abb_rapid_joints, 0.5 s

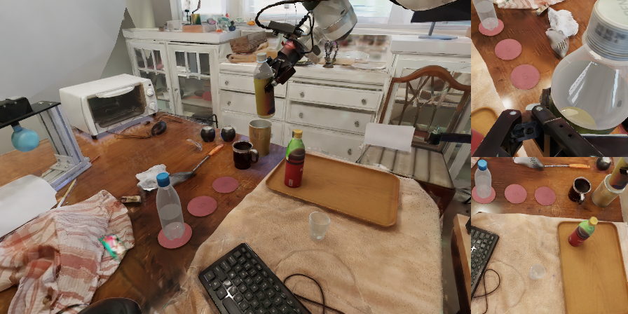R joints -41 39 17 -72 40 112 78, 743 -228 290, 43 61 -66, 83 -55 4, 63. Camera 378 525 532, 45 -72 -53, -85 -52 -2
MoveAbsJ [-41.4,39.0,16.7,-72.3,40.0,112.1,78.2], vmax, fine, tool0;
g_MoveTo 63.4;

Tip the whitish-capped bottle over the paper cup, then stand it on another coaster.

MoveAbsJ [-42.2,36.5,22.5,-80.2,47.6,113.8,73.7], vmax, fine, tool0;
g_MoveTo 23.8;
